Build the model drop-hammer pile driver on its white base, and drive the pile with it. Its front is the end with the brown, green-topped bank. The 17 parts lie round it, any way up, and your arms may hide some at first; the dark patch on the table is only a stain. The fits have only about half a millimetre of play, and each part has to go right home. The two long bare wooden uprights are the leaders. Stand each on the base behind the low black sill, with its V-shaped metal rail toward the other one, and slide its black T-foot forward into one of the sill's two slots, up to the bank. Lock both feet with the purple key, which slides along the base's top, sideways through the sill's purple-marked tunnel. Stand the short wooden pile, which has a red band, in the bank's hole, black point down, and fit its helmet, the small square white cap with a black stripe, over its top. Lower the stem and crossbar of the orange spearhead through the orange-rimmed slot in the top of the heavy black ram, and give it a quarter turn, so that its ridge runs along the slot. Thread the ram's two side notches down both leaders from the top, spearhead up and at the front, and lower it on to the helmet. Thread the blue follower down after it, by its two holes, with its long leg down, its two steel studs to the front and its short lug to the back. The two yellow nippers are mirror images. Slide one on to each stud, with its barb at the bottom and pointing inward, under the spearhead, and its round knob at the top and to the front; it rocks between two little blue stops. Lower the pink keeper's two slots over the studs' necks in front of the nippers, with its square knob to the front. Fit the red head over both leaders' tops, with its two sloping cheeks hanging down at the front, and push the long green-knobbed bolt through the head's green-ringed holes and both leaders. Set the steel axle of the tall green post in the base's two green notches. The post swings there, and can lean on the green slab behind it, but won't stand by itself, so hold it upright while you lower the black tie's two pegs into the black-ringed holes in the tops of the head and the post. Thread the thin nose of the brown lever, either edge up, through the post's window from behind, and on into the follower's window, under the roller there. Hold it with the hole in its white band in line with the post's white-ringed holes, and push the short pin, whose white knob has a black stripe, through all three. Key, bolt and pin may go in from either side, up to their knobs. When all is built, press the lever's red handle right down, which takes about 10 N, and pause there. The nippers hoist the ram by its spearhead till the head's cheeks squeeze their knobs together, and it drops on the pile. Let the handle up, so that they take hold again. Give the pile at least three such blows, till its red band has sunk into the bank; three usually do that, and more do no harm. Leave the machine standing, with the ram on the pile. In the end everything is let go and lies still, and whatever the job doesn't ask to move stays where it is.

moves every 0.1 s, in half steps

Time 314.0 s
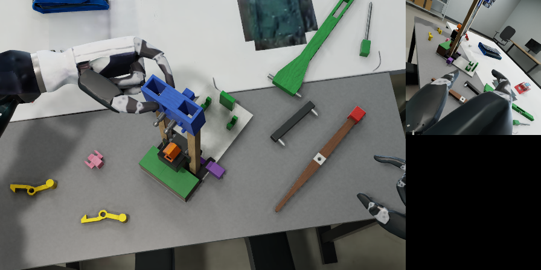C575 R566710287411516542529449581056e638700206 L488671308581499441559498581025e408672260

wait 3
L500502500502500502490
hold
L500506500502500504490
L500512500501500506490
L500512500501502506490
L500514500503502506490
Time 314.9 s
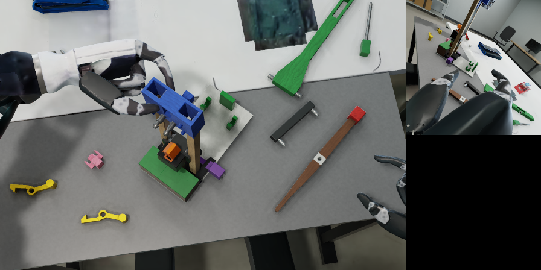C575 R566710287411516542529449581056e638700206 L488673308581501441559499581025e408672260

L500512500503500506490
L500512500503500506490
L500506500
hold
hold
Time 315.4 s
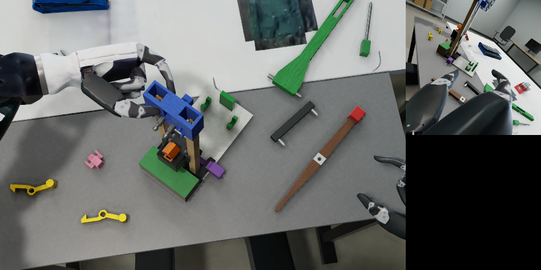C575 R566710287411516542529449581056e638700206 L488675308580505441559501580025e408672260

hold
hold
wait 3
L500518500
L500536500
L500548500
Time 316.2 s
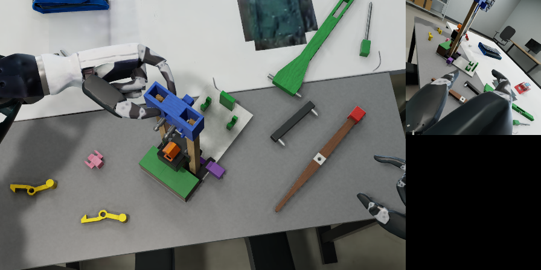C575 R566710287411516542529449581056e638700206 L488677308580506440560498580025e409673260

L500554500
L500562502
L500576500493498505490
L498576498493498509490
L498586498491498513490
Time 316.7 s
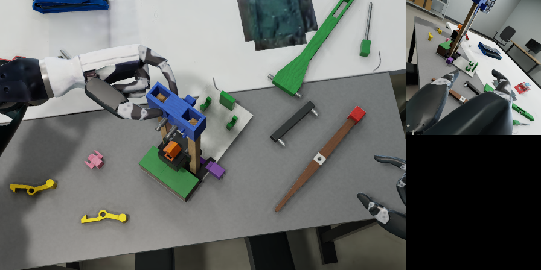C575 R566710287411516542529449581056e638700206 L489678308580504440560491579025e410676260

L498596498489498515490
L496604498488498517490
L496604496486498519490
L497608494486498521490
L497570494487498509490
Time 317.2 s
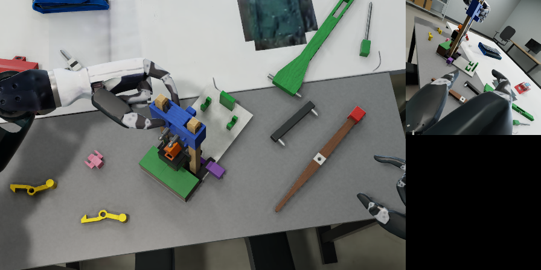C575 R566710287411516542529449581056e638700206 L489690308580507440560497580025e411681259

L498538498496498504490e507530495
L498532500e507530495
L500528498
L500520498
L500514500
